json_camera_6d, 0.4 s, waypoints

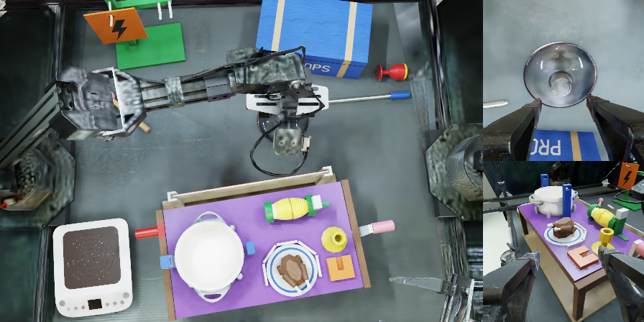R 241 228 712, -94 -29 17, 32 -93 19, 63. L 89 -102 916, 2 22 98, -100 0 2, 50. Camera 949, -1 -21 -98
{"right": {"position": [0.241, 0.228, 0.712], "rotation": [-0.099, -0.232, -0.968, 0.321, -0.928, 0.190], "gripper": 0.063}, "left": {"position": [0.089, -0.102, 0.916], "rotation": [-0.005, 0.976, -0.217, -1.000, -0.002, 0.016], "gripper": 0.050}}

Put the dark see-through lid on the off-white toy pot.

{"right": {"position": [0.241, 0.228, 0.712], "rotation": [-0.099, -0.230, -0.968, 0.322, -0.928, 0.188], "gripper": 0.063}, "left": {"position": [0.093, -0.098, 0.962], "rotation": [0.005, 0.978, -0.208, -1.000, 0.007, 0.010], "gripper": 0.050}}
